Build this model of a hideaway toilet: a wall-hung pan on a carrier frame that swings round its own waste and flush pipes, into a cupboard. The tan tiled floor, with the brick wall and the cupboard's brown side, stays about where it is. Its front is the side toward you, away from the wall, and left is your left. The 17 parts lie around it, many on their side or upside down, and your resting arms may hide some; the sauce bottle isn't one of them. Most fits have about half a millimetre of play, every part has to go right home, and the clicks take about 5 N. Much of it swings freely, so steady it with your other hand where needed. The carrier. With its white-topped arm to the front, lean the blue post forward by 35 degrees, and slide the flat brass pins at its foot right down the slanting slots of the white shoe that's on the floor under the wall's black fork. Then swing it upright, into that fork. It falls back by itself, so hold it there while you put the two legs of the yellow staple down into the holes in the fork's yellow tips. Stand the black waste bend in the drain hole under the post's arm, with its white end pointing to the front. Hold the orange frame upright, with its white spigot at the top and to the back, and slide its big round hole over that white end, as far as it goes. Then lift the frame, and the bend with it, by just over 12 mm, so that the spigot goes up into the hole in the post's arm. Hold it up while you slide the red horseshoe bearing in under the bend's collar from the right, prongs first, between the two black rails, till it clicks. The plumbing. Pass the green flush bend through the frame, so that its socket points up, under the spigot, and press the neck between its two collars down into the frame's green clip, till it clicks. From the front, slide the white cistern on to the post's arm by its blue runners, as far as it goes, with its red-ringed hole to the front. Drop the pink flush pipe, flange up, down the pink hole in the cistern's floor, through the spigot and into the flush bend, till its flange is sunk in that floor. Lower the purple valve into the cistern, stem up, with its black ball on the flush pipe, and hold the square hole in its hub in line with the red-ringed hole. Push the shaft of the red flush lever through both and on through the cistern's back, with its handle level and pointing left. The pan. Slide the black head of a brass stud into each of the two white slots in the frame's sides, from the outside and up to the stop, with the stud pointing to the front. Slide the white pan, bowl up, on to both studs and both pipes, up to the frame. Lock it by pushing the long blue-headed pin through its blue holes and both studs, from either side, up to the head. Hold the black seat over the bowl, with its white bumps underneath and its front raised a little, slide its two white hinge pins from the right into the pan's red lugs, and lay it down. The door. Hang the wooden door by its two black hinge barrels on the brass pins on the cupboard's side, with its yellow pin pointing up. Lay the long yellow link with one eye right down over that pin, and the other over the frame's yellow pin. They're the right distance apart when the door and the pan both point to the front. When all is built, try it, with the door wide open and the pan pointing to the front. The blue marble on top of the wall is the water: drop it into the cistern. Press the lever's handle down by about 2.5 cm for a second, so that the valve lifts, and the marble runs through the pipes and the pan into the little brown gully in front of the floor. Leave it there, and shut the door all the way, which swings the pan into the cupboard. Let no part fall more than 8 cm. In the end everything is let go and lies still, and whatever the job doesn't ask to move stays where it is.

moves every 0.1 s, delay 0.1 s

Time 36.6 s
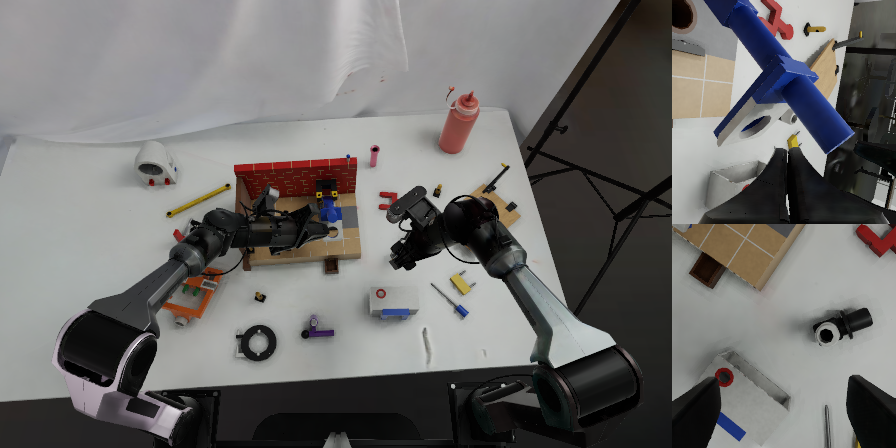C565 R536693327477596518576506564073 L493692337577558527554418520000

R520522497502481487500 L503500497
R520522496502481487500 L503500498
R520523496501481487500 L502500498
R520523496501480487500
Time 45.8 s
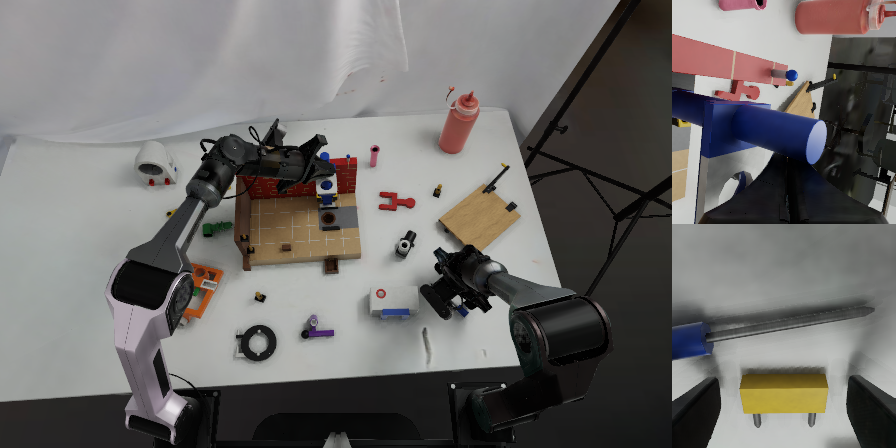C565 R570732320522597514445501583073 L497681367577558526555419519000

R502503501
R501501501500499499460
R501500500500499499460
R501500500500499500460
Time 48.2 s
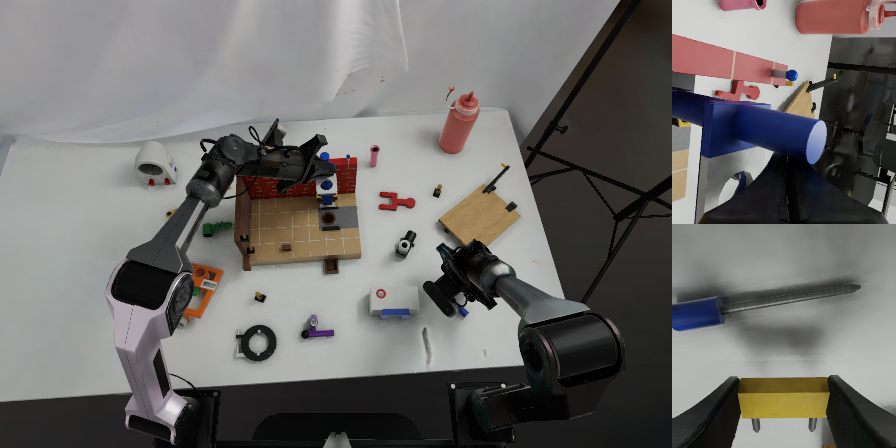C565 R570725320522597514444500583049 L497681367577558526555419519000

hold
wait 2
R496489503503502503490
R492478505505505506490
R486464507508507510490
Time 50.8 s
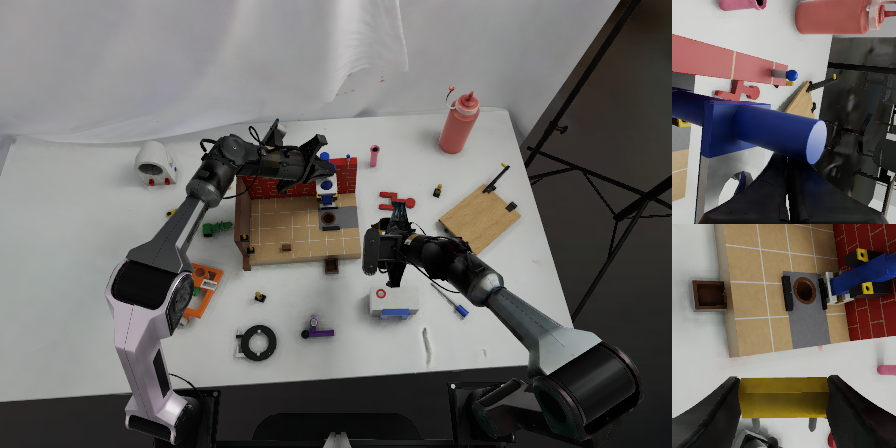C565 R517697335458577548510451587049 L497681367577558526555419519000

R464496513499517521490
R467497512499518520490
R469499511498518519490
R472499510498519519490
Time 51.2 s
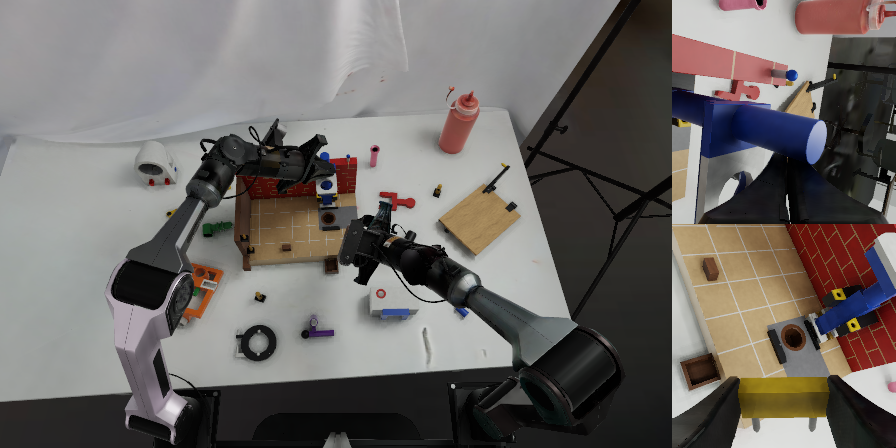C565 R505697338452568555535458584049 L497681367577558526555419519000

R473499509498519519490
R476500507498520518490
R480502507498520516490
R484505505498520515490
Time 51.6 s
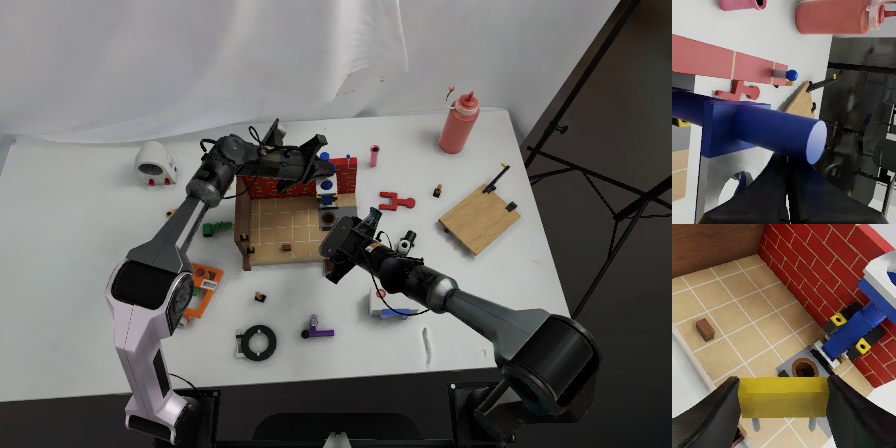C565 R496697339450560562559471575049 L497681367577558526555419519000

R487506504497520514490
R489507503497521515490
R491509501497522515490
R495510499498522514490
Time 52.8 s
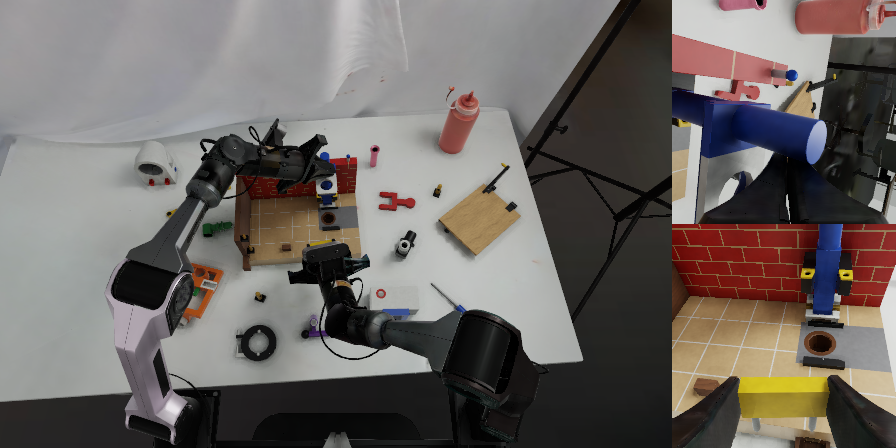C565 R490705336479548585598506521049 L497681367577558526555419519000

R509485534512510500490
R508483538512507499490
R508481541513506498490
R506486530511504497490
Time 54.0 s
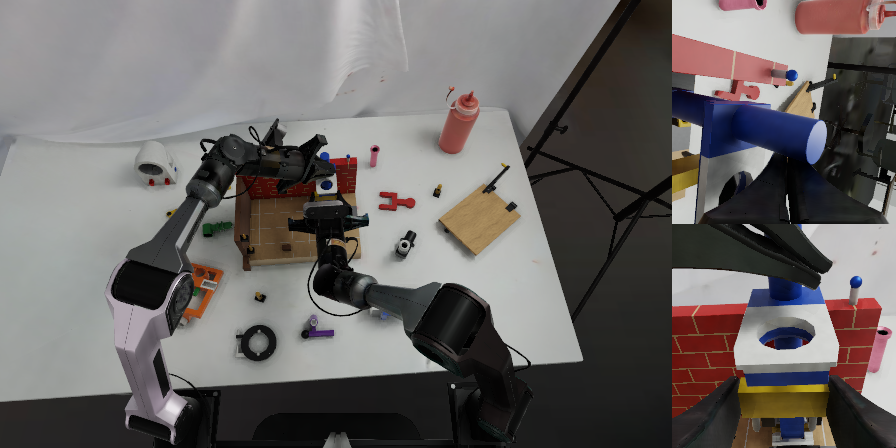C565 R493696361492527596600504507049 L497681367577558526555419519000

R502500511503501497490
R502500511503501498490
R502501511502500498490
R502501510
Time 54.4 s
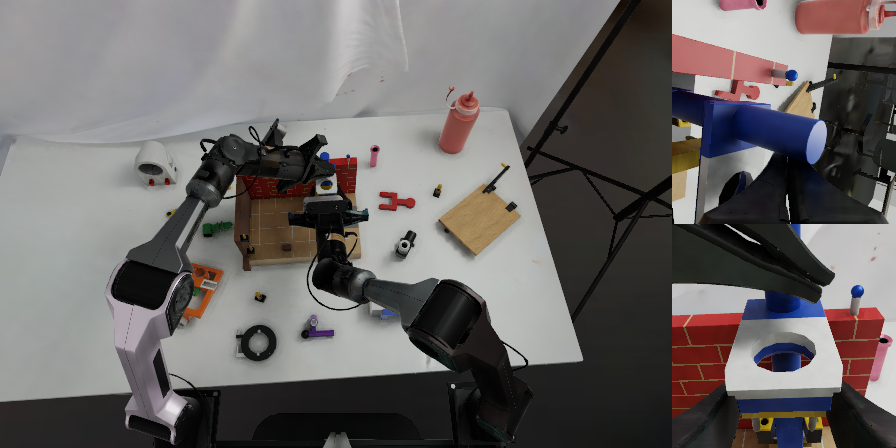C565 R493696364493526596600504506049 L497681367577558526555419519000

R501502507
R500502504
R500502502
R500502502
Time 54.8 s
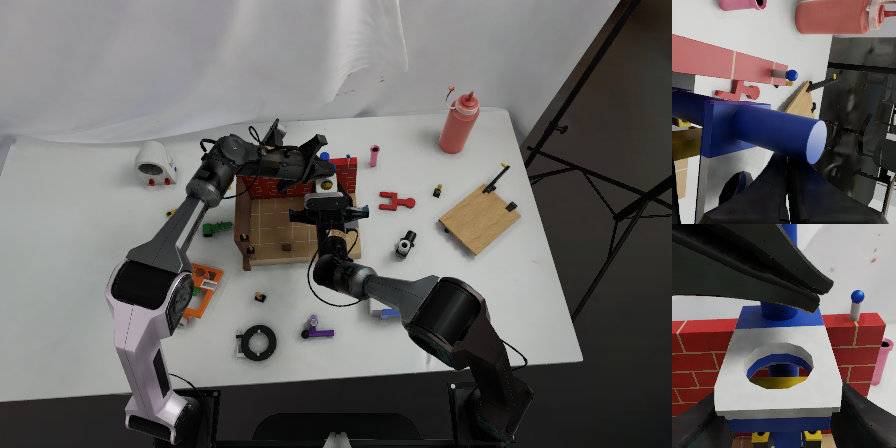C565 R494696366493526596600504506049 L497681367577558526555419519000

R500502502
hold
hold
R502498501
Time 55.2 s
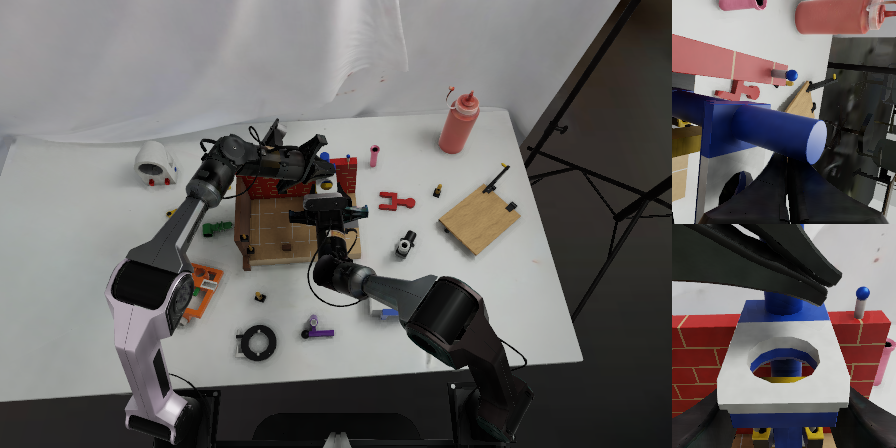C565 R493697366492526596600502507049 L497681367577558526555419519000

R501498501
hold
hold
hold
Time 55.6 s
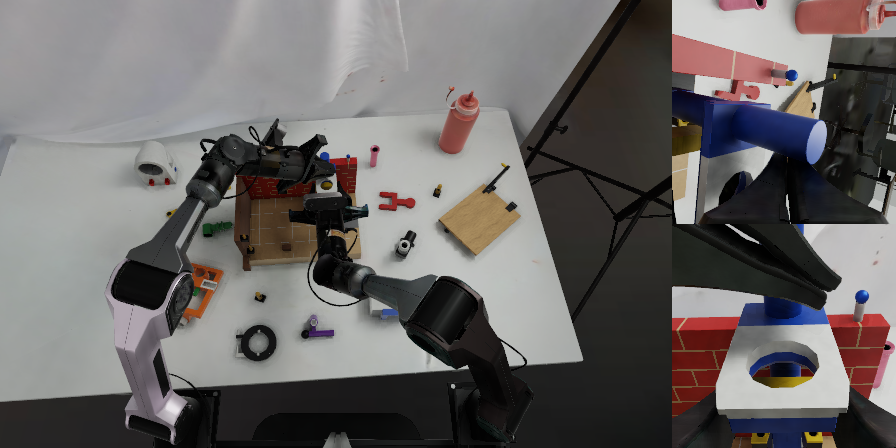C565 R493696366493525597600502507049 L497681367577558526555419519000

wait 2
R500501500
R500503501
R500503502499501499490
R501503502
R501501502
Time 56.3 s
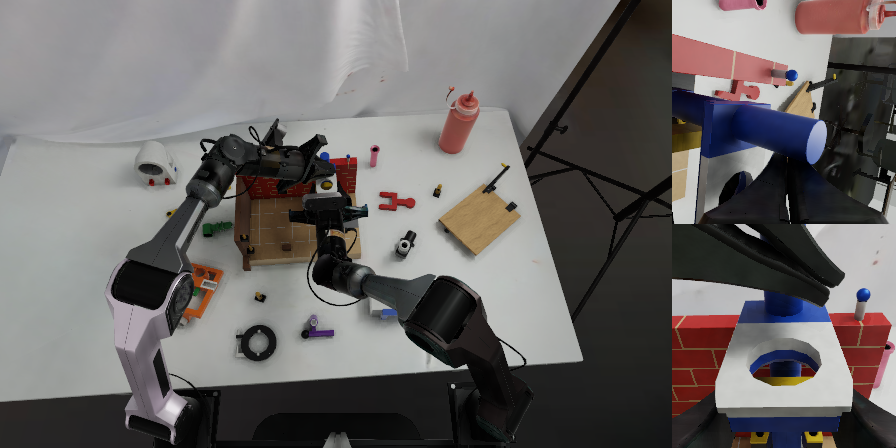C565 R493697367493525597600501507049 L497681367577558526555419519000

R501502501
R501502500
R501502500
R501501500
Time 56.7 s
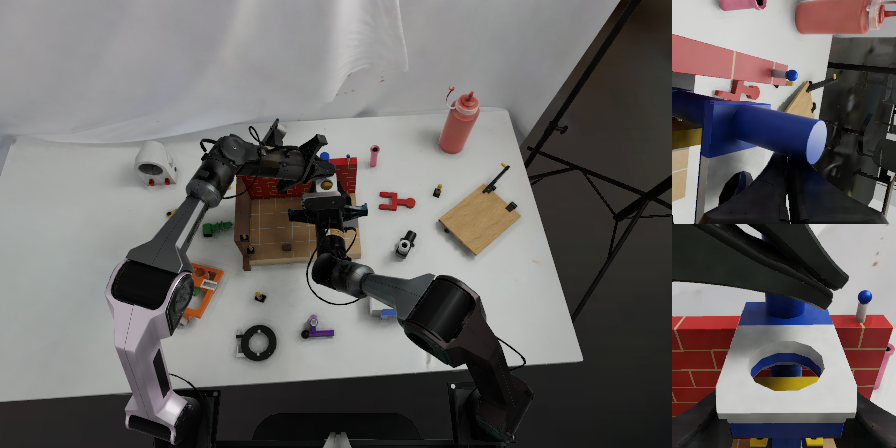C565 R493697367493525597600501507049 L497681367577558526555419519000

hold
hold
hold
hold
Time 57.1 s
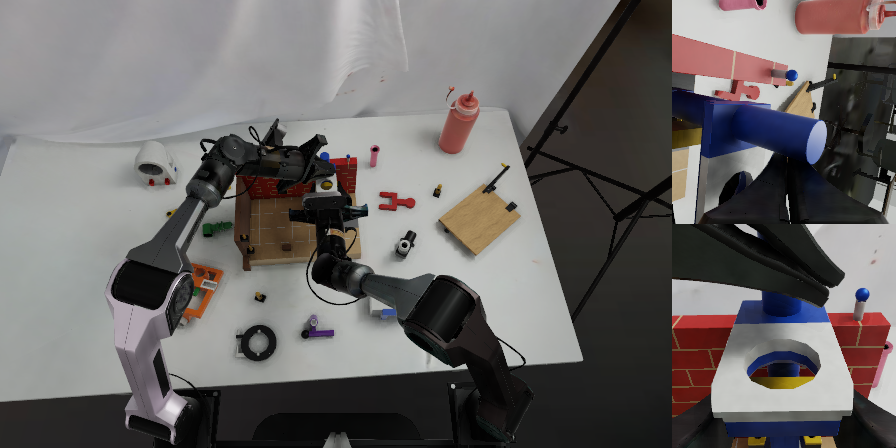C565 R493697367494525597600501506049 L497681367577558526555419519000

R499503499
R497505499
R497507499501500500490
R498508498
R498504498
R498502498
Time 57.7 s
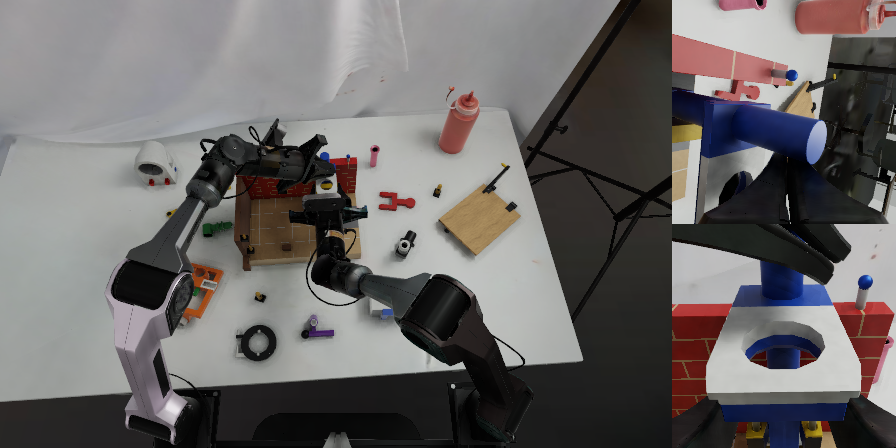C565 R493699367495526597600500505049 L497681367577558526555419519000

R498501498
R498501498
R498501498
R498501498
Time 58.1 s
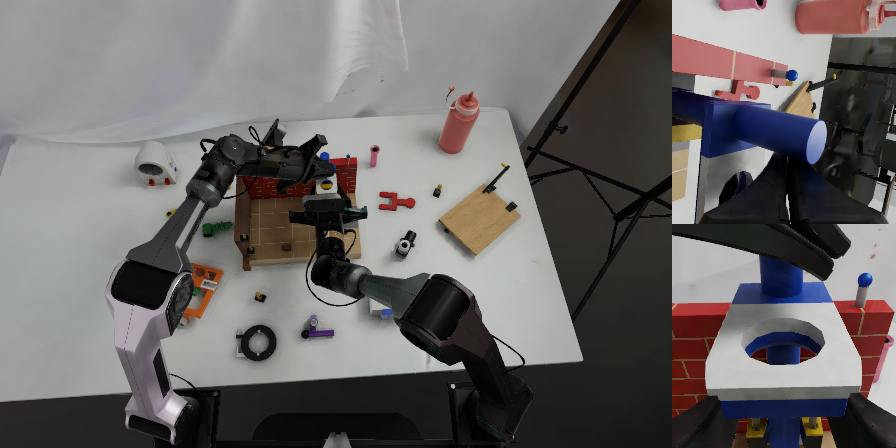C565 R493699367495525597600501505049 L497681367577558526555419519000

R498501499
R498501499
hold
R499504499
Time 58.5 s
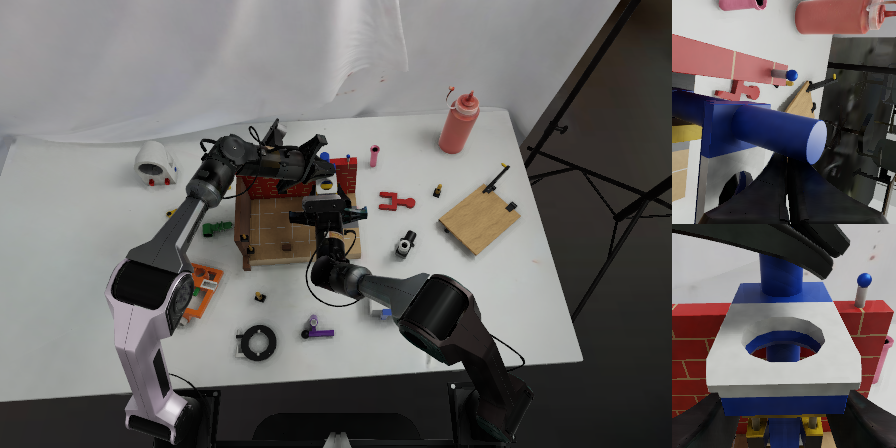C565 R493699367495524597600501505049 L497681367577558526555419519000

R500507500
R500507500
R499509500
R499509499498499499490
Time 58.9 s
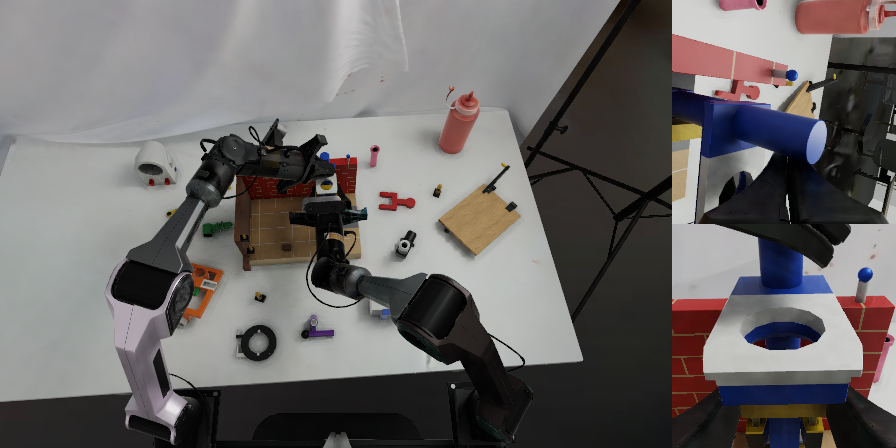C565 R493701367495524597600501505049 L497681367577558526555419519000

R499508499
R499509499
R499511499
R499510499
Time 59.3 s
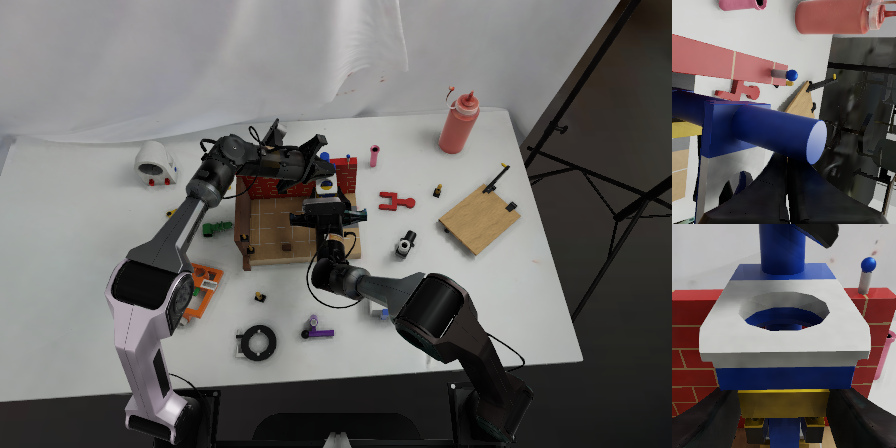C565 R493703367495524597600500505049 L497681367577558526555419519000

R499507499
R499504499
R500504499
R500504499
R500504499
R500504499
R500504499
R500504499
R500503499
R500503499
R499503499
R500503499
R500503499
R500503500
R500503500
R500503499
R499502499
R499502500
R500502500
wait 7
R500501499500500500517
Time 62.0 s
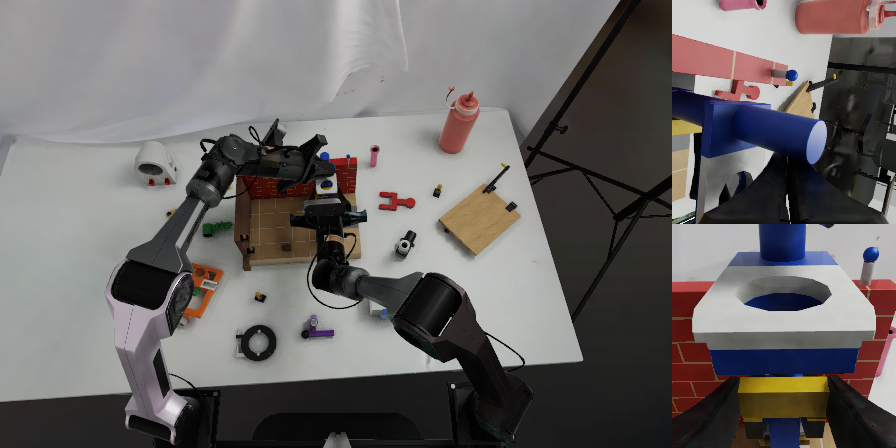C565 R493703367495524597600500506049 L497681367577558526555419519000

R500501499500500500517
R500500500500500500514
R501491502503501501500
R501486503504502501500
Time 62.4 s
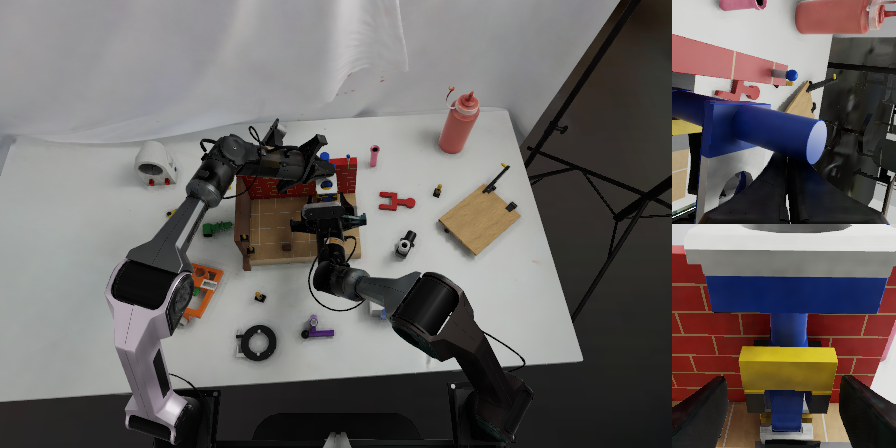C565 R493708366493529595600499508064 L497681367577558526555419519000

R501486503504502501500
R501488503503501501500
R500489502503501502500
R499491501
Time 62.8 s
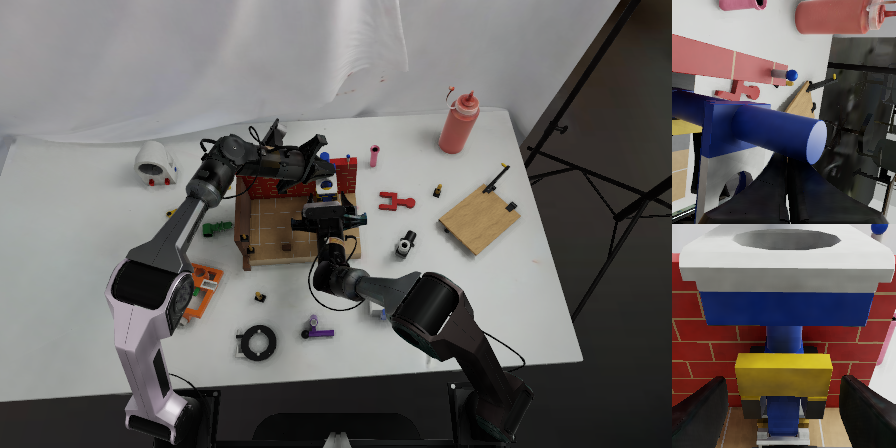C565 R493707366494527596600499506064 L497681367577558526555419519000

R500490491 L492495493
R500490479 L485490487
R509495469497502500500 L474489480501501503535
R519503464494504500500 L468489476502502506535
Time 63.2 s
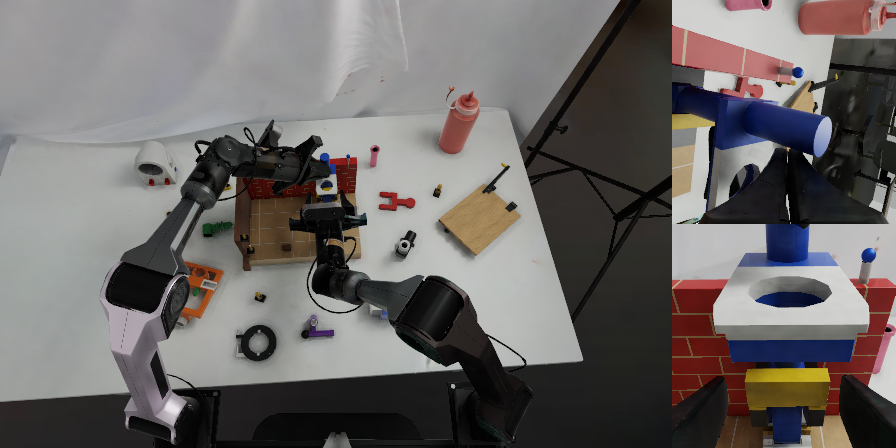C565 R493702363494525597600500506064 L493680365577559526555419520005

R521507471493505499500 L472492479502503507523
R528511476492506499500 L473502478503504510505
R534514479490508499500 L472510475503505513500
R540516478488509499500 L470514472503505515500
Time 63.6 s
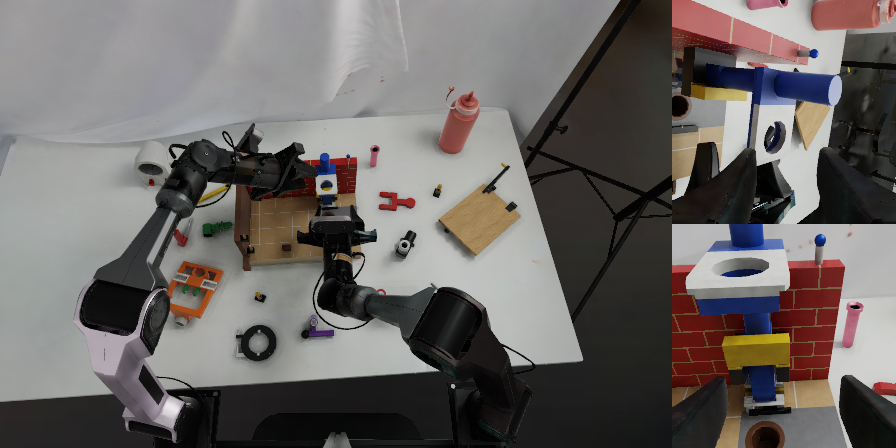C565 R500702354500531595600501500064 L484678359573564526561423517034

R529514484491506499500 L478510479503504511500
R528516482490505499484 L478510478503505511500
R530518478489505499484 L474512475503505512500
R536520474487507499491 L469515471503506514500
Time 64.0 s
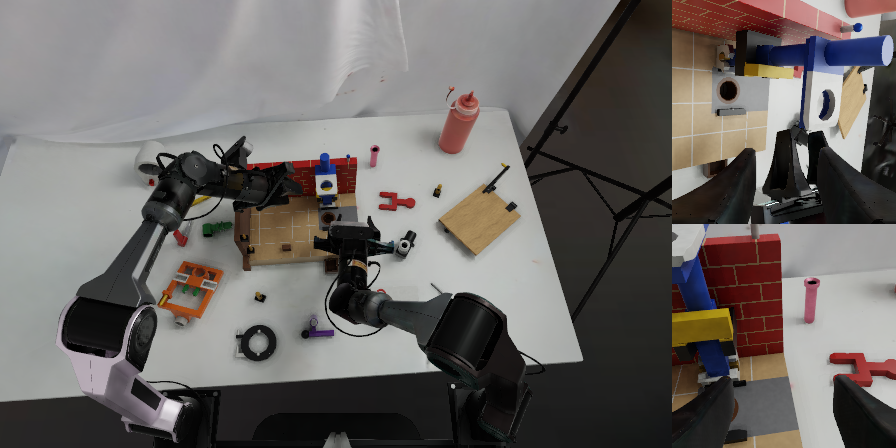C565 R510704349507539592600501491054 L476681352565572524572431512034

R526516481490505499500 L478511479502504511500
R525516481491505499500 L478511478501505511500
R528517478490505500500 L475512474501505512500
R533519474488506500500 L469514469502506514500
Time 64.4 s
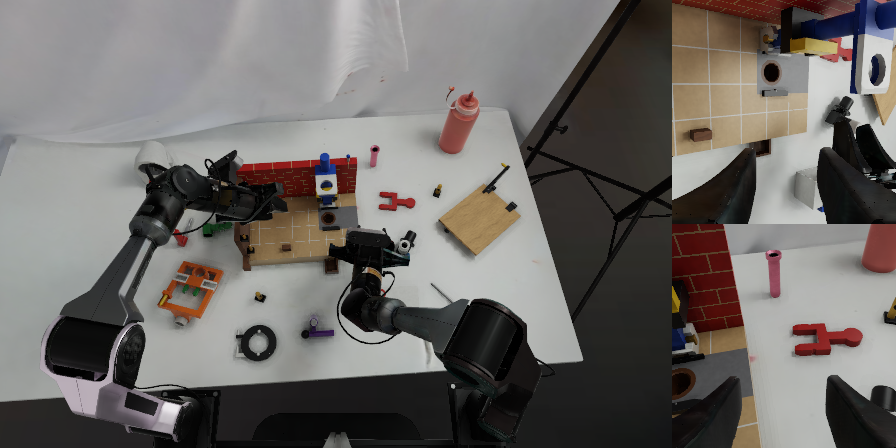C565 R519707342514547587599501484048 L468685344556579522580441508034

R525516480491504499500 L477511477501505510500
R522514482492504499500 L477511477501505510500
R522514482492504499500 L475512474501506512500
R524515480491504500500 L470515469501507514500
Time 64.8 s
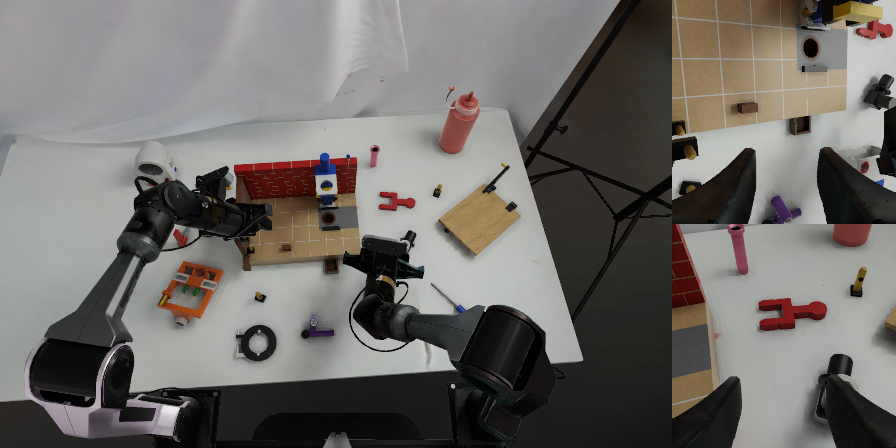C565 R527709336519553583598500478048 L459688336548586520587451503034

R518513485493503500500 L477511477501505510500
R515514491494502500500 L476513478501505510500
R514516496495502499500 L473516477502505511500
R515518498495502499500 L468519475502506513500
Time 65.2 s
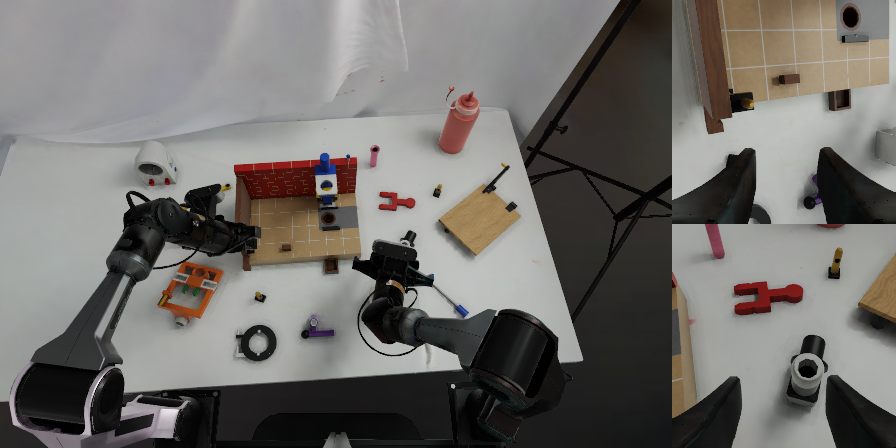C565 R532711333522557579597499474048 L451692328538591518592461498034

R512515498496501499500 L476514483503504510500
R508513498496500499500 L476516486504504509500
R505511497496499499500 L473520486506504510500
R504511497497499499500 L468524484506505511500
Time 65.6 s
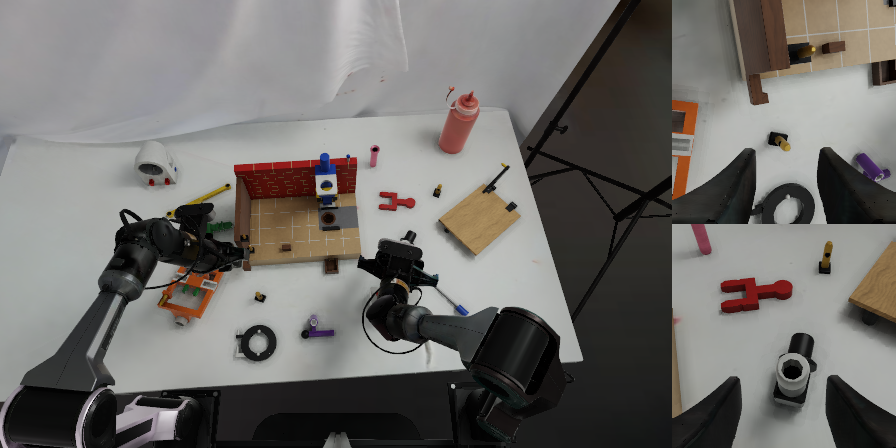C565 R534713333523558578596499472048 L443697322529594518596472493034

R503510497497499498500 L476518489505504508500
R503510497497499498500 L477518488505505509500
R503508497 L475520484505506510500
R503506498 L472523481505506511500
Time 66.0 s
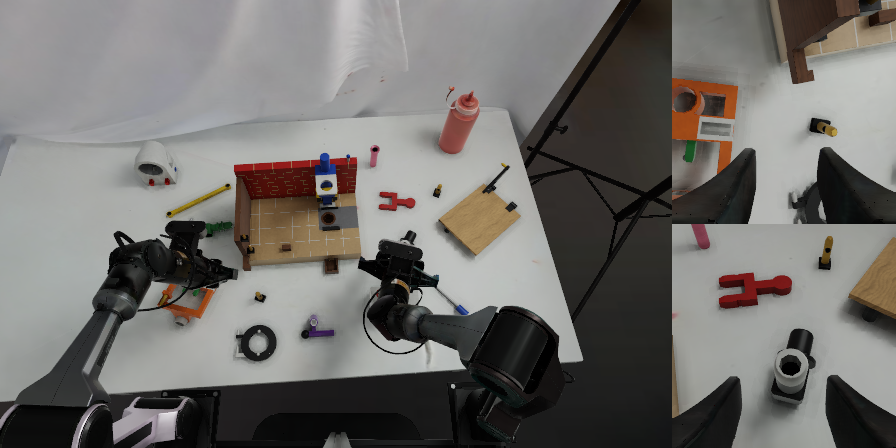C565 R535714333523560577596498473048 L435704317521596521597481487034

R501503499 L479517486504505508500
L482514488504505508500
L484513488504505507500
L484514487503505507500
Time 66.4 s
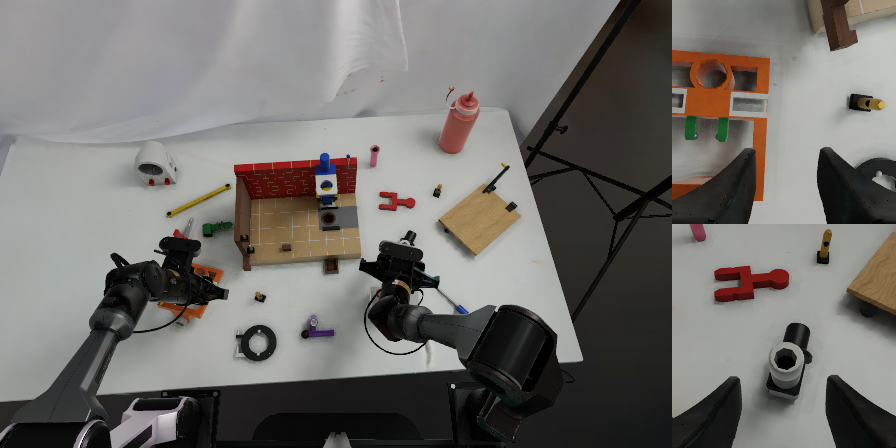C565 R535715333523560576596497473048 L428709311514596522598490482034

L487512488503505506500
L491508492502504505500
L493508496502503504500
L495509497502502503500
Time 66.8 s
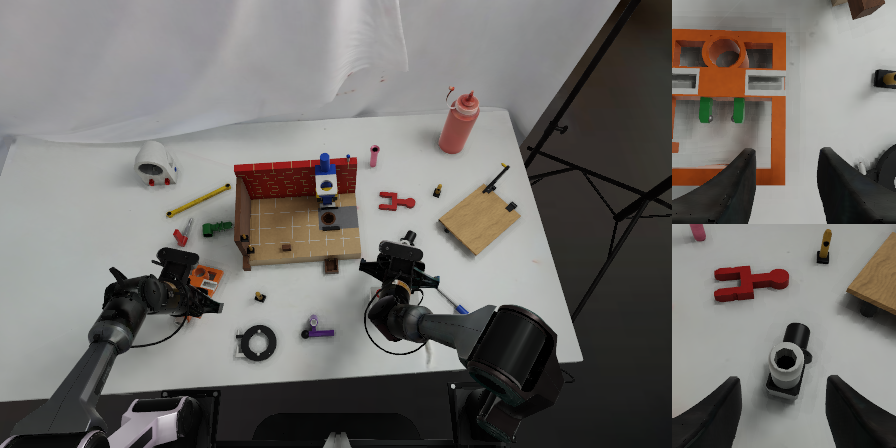C565 R535715333523560576596497473048 L424713308510597523597495477034

L496510498502502502500
L496511498
L497511498501502502500
L497512497
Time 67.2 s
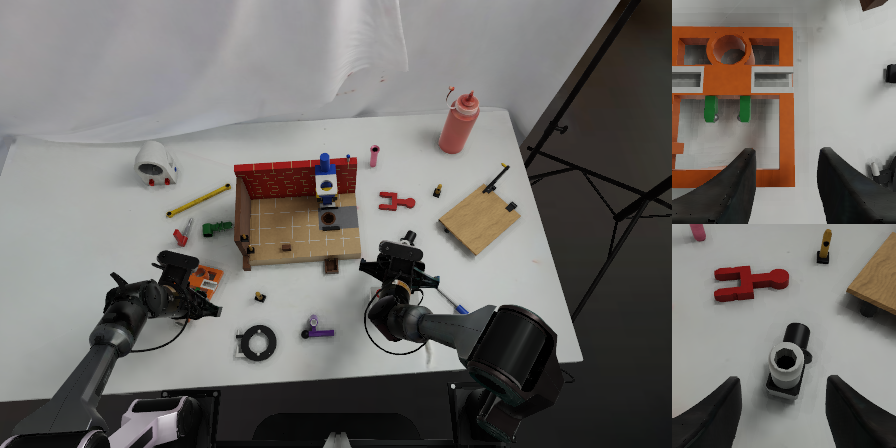C565 R535715333523560576596497473048 L423715307508596525597498475034

L499510497
L499507497
L500505498
L500505498
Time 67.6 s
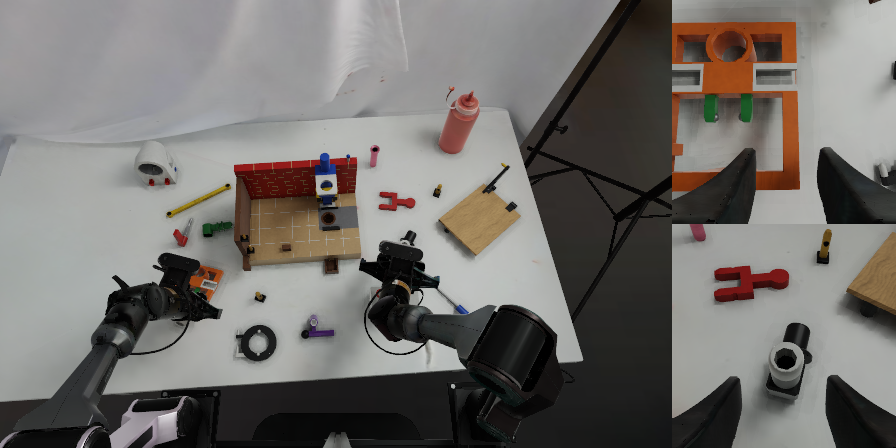C565 R535715333523560576596497473048 L423716307508596525597499475034

L500505498
L500505498
L500503498
L500502499
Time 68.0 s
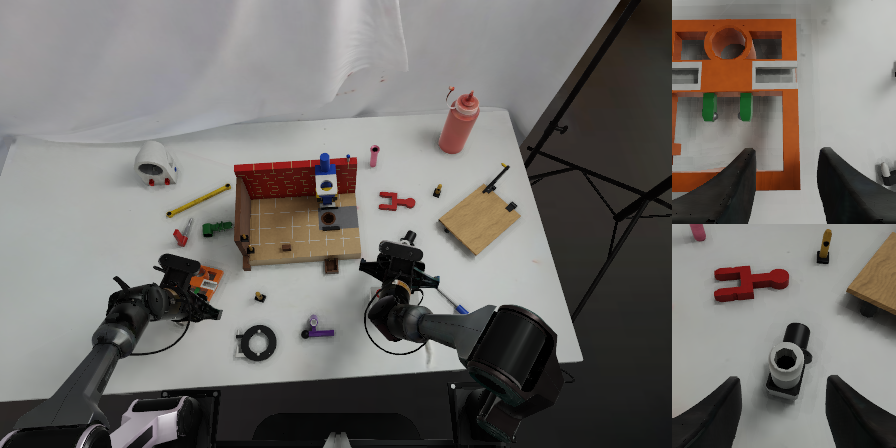C565 R535715333523560576596497473048 L422717307508596525597499474034

hold
hold
hold
hold
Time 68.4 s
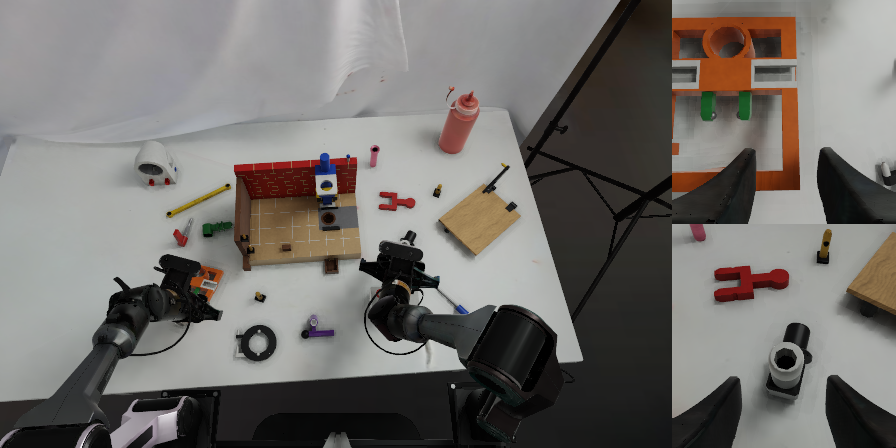C565 R535715333523560576596497473048 L423718307508596525597499474034

R503506506501501500500
R505511511502502500500
R506513513503503500500
R504508511503502501500
R502505511503502501500
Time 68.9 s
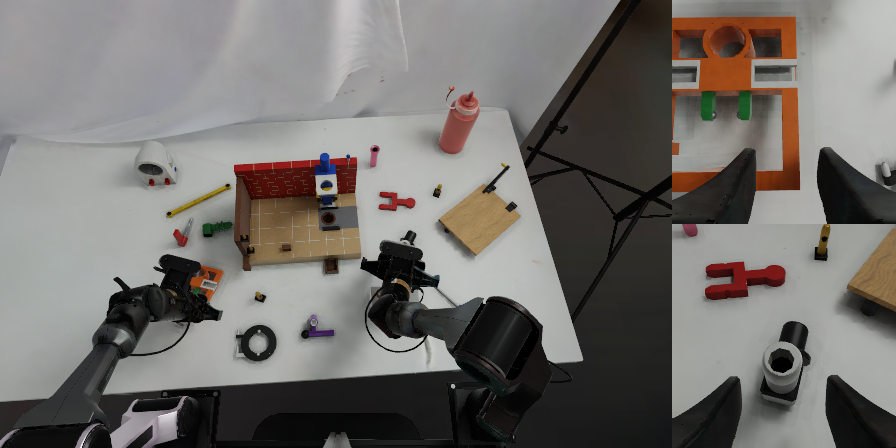C565 R537719335525560576596496472048 L422718307508596525597499474034

R502503511
R503502511
R502500509
R501500509
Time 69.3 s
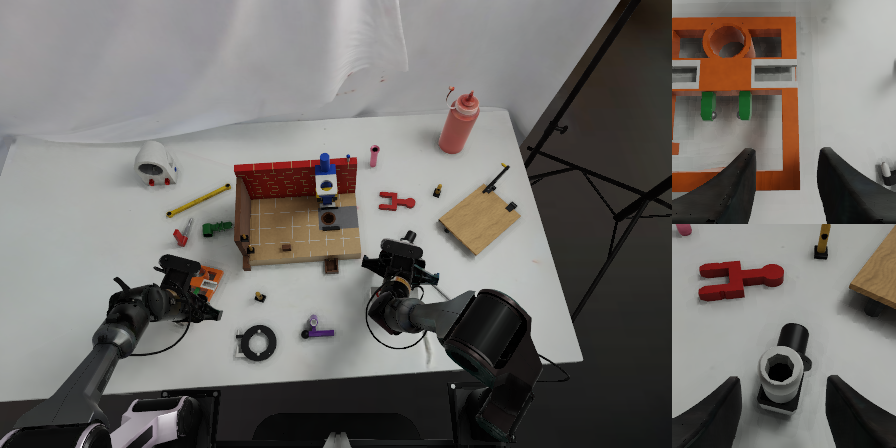C565 R538721337526559577596496471048 L422718307508596525597499474034

R501501509
R501501510
R501501510
R500500507
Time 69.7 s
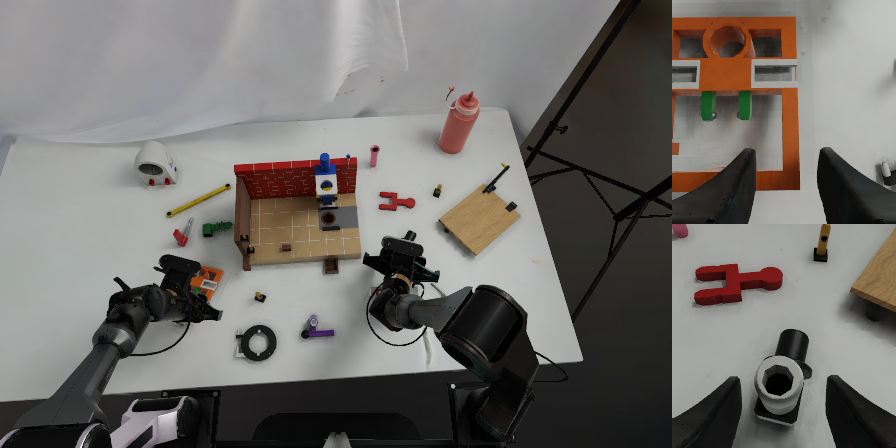C565 R538722339526558577596496471048 L422718307508596525597499474034

R499500505
R499499504501500501460
R499499503501500501460
R499498503501500501467
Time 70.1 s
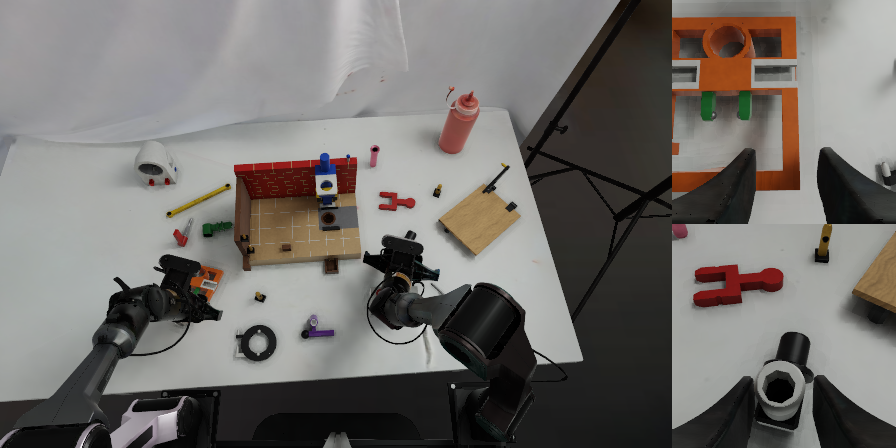C565 R538723340526558577596496471029 L422718307508596525597499474034

R500498503500501501477
R500498503500501501477
R500499502500500501477
R500499501
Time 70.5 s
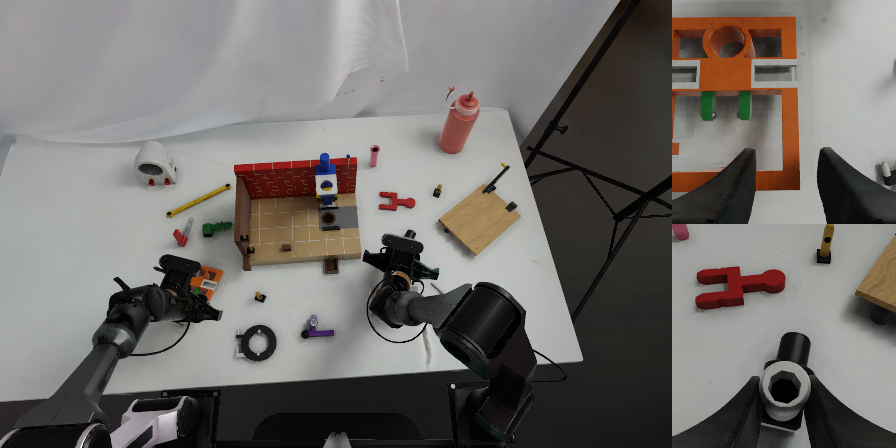C565 R538723340525558577596497471024 L422718307508596525597499474034

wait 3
R500491500
R500484499
R500477499
R501474500
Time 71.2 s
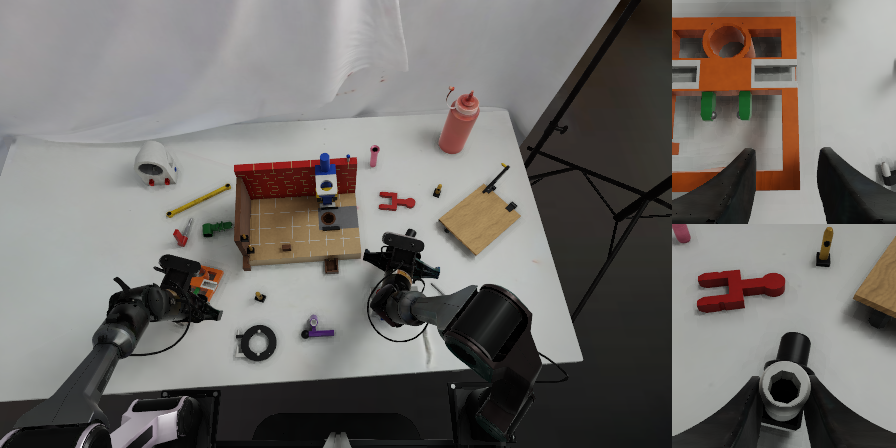C565 R538720340525559577596497471024 L422718307508596525597499474034

R500482500
R500490500
R500495500
R500496500
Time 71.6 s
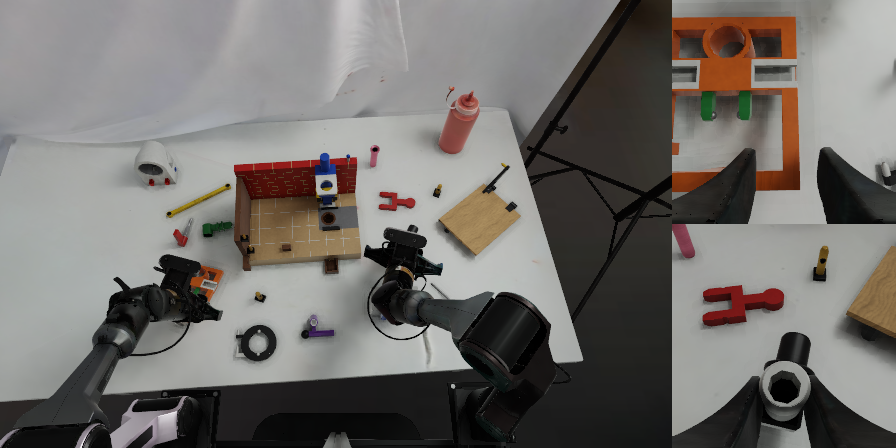C565 R538716340525559577596497471024 L422718307508596525597499474034

R499496500
R499497500
R499497500
R499498500
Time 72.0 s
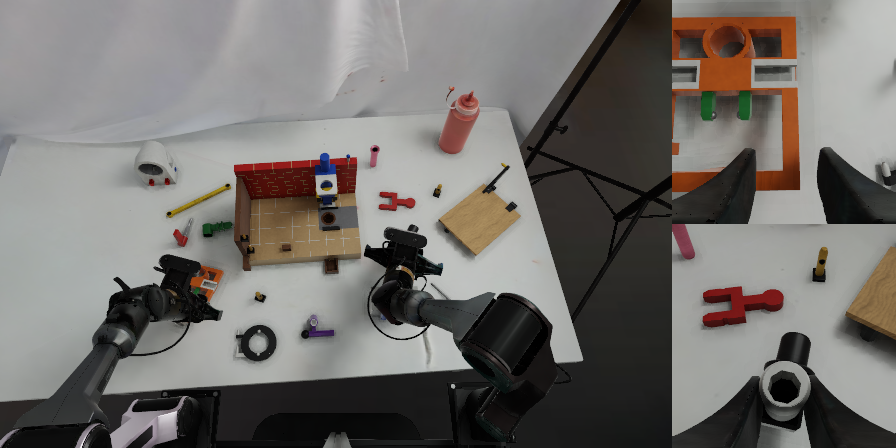C565 R538715340525559577596497471024 L422718307508596525597499474034

hold
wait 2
R488497504501495500490
R477494508501489500490
R466491512501482499490
